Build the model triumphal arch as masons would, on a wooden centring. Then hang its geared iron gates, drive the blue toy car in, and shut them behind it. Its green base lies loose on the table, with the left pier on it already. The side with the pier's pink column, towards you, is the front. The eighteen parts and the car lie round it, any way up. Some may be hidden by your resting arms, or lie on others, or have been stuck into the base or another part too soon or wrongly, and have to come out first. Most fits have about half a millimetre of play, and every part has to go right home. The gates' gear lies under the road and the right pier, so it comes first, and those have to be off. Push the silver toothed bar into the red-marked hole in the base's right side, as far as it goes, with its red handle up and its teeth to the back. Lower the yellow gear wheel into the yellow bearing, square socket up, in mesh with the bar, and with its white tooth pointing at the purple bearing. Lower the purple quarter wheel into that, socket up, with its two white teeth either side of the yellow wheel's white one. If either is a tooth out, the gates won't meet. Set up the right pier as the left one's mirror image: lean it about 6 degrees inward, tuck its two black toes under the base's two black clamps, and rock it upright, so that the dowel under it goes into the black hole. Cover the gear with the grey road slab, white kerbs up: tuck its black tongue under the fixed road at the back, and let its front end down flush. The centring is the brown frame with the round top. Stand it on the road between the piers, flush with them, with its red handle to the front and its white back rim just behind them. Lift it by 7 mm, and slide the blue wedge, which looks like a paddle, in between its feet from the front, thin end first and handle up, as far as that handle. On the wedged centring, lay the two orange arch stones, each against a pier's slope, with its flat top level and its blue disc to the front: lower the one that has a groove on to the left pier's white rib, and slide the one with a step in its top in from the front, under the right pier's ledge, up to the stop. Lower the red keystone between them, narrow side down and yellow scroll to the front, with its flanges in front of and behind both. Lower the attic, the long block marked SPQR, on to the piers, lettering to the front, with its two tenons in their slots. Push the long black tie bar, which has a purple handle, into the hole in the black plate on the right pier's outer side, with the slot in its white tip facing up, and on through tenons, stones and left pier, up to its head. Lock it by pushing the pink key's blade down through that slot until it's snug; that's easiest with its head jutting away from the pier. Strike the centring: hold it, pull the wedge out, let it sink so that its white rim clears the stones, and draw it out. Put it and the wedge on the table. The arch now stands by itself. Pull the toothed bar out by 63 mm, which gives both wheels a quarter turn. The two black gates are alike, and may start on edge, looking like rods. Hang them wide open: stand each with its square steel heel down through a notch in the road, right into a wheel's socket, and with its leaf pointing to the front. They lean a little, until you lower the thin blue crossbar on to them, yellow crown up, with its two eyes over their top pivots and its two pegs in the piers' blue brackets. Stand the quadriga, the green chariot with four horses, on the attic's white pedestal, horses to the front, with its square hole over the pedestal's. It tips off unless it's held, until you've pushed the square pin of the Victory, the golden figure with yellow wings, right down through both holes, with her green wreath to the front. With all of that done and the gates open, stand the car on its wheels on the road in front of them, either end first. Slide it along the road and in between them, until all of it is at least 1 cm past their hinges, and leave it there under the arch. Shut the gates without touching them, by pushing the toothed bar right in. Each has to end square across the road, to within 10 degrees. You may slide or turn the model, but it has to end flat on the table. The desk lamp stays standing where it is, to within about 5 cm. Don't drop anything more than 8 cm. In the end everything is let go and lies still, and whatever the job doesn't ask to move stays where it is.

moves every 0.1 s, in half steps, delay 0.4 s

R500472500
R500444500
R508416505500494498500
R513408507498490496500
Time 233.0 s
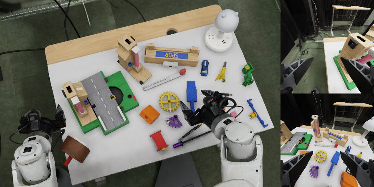C571 R542760335458557570586499552079e561716212 L416763325490560579599498514080e442723198

R534416523497478492500
R549428533495466489500
R566446540496464484500
R564460542494464483500
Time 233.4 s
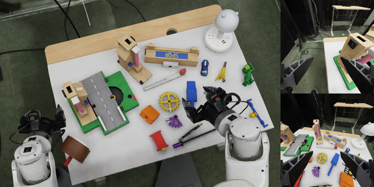C571 R542749334456558569585501553079e565715214 L416763325490560579599498514080e442723198

R564468540493462485500
R566464542493462485500
R561468538493468485500
R553470535495474485500
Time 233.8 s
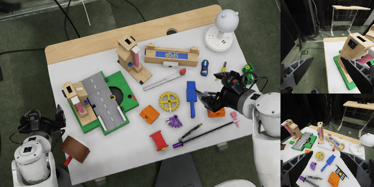C571 R551737339446564554570499571079e583710228 L416763325490560579599498514080e442723198

R542476528497478490500e547424557
R524482518499488494500e535438531
R527488513497492492500
R521492508497488494500
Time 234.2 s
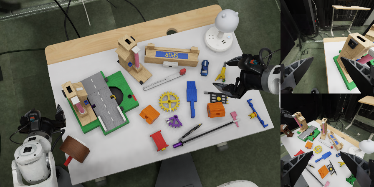C571 R562732345440572536550499587079e598698244 L416763325490560579599498514080e442723198

R521488514498488496500
R517488514498492496500e518450524
R515488511498494498500e518446518
R520494506499494494500
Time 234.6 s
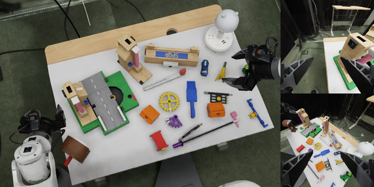C571 R567729348440575528541499591079e604687252 L416763325490560579599498514080e442723198

R518496506498494496500
R511494507498494498500
R511492509500494498500e508458517
R507490509e509458511
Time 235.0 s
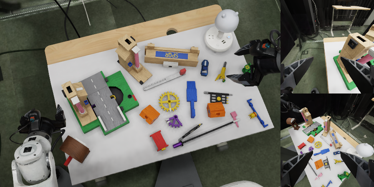C571 R570728350440576522534500594079e607679257 L416763325490560579599498514080e442723198

R510496503
R504500498
hold
hold
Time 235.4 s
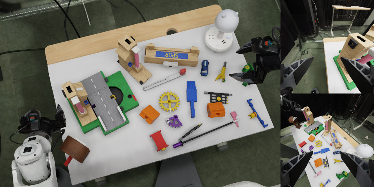C571 R571727351439576520531500595079e608674260 L416763325490560579599498514080e442723198

hold
R474512494498506498500 L491496489498514502500
R449524485496510496500 L480492480494530503500
R434536472492510495492 L468492477493528505500
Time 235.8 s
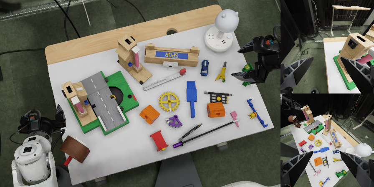C571 R572727351440577520530500595079e608672260 L416763325490560579599498514080e441723198

R435538470492510495492 L472490481495524506500
R434534474494510495495 L479492484496522504500
R456522482496506498500 L483496488498512504500
R456522482498506498495 L485496491498514504500
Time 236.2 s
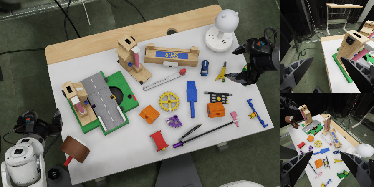C571 R566729350443579522536500593078e608674258 L414762323500562578600499500080e433721196

R445528483496510496495 L487496485496520502500
R430532473494510495500 L477494484496522504500
R455514486498506498500 L483494490498514504500
R453512488498506500495 L483496490496514504500
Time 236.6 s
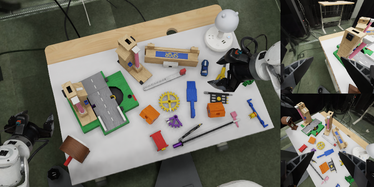C571 R555734346447582523542502591071e608678255 L411761320509564576599501487080e422717194

R445524485496512496495 L485494487496520502500
R428526479496510498500 L477492486496522504500
R451512489e489518507 L485496491498512502500
R451512491500506500495e487518509 L485496491498512502500
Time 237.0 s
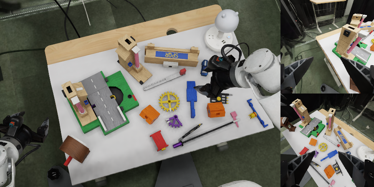C571 R546740342452584524548503587066e606683255 L409760317518567572596502474080e413713194

R447522487499510494495 L487496485496520502500
R428524479496510498500 L477494484495522506500
R449510491498506500500 L485496491498514504500
R465510493499506494495 L487496491496514502500
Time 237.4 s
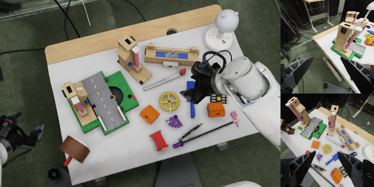C571 R535745339456586525554504584062e603688256 L406759315526568568592502462080e406709194

R453516491501510494495 L487496485496520502500
R439518484499510494500 L479494486496522504500
R456504496500506498500e488492541 L487498491496512502500
R454502502502506498500 L485496491498512502500
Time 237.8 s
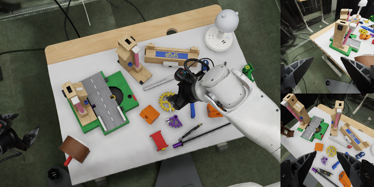C571 R524750335459588525560505580057e601689261 L403758312534571562586503450080e400704195

R446514497500510496500 L485496485496520502500
R424522479494510497500e452538540 L479494484496522504500
R447510491498506500500e469516533 L485494493498514504500
R446506497500506500500 L485496491496514504500
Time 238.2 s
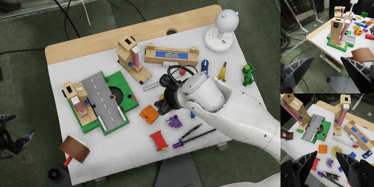C571 R515755332465590526566504575054e599687269 L401757309540573556579503439080e395700198

R445518491498510496500 L485496485496520504500
R422528473494510497500 L479494486496522504500
R444518479496506500500e459520526 L485496491498514502500
R442518478494504501500e461508532 L485494493498512502500
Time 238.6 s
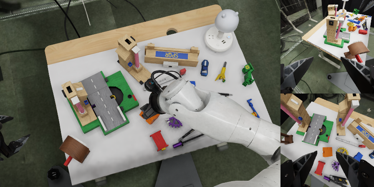C571 R505759330471592527572502569054e590694275 L398756306547575547569502428080e391696201

R446518495498510496500 L485496485496518502500
R429522485496512496500 L479494486496522504500
R444516481496506500500e453510526 L485496493498514504500e480474516
R443516483496506500500e455502530 L492496499e484474504
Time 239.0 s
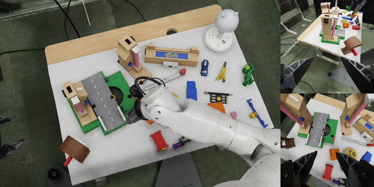C571 R495764325474593525575503565054e582701277 L396755303551576540561501421080e388694204

R444518493498510496500 L496502496
R427522483496510498500
R445514483496506500500
R448516481496506498500e450500523
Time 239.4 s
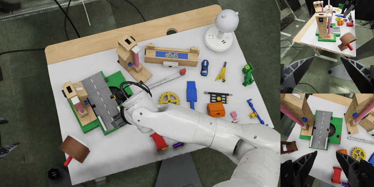C571 R485768322479595524580502560054e571705281 L393754301554578533552500414080e386691207

R447522485496508496500e443496525 Le490484501
R445516491498506498500 Le490482501
R451512491498506498500
R469508489
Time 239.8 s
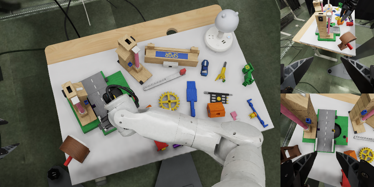C571 R475773319483596524584501554054e560708284 L393754301553578532551500414080e385689207

R478512494500502500500
R486518501e485492511
R486520499e485490513
R487512505500502500500 Le492486501
